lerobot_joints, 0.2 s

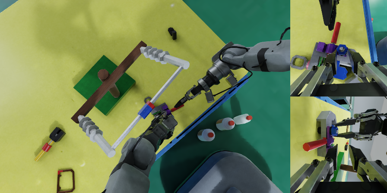R joints -161 -50 67 64 -42 32 62, 475 -93 80, 8 96 -26, 2 26 97, 26. L joints -32 -63 103 -90 -70 8 20, 453 -39 50, 4 -57 -82, -100 -3 -2, 23. Camera 463 91 957, 14 -13 -98, -67 -74 0
{"right_j1.pos": -161.3, "right_j2.pos": -50.0, "right_j3.pos": 66.8, "right_j4.pos": 64.4, "right_j5.pos": -42.0, "right_j6.pos": 32.2, "right_j7.pos": 61.8, "right_grip.pos": 25, "left_j1.pos": -31.8, "left_j2.pos": -63.5, "left_j3.pos": 102.6, "left_j4.pos": -90.0, "left_j5.pos": -70.3, "left_j6.pos": 7.5, "left_j7.pos": 20.1, "left_grip.pos": 23}

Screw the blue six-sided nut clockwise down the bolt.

{"right_j1.pos": -161.3, "right_j2.pos": -50.0, "right_j3.pos": 66.8, "right_j4.pos": 64.4, "right_j5.pos": -42.0, "right_j6.pos": 32.2, "right_j7.pos": 61.8, "right_grip.pos": 26, "left_j1.pos": -31.7, "left_j2.pos": -63.4, "left_j3.pos": 102.5, "left_j4.pos": -89.9, "left_j5.pos": -70.2, "left_j6.pos": 7.5, "left_j7.pos": 20.2, "left_grip.pos": 36}
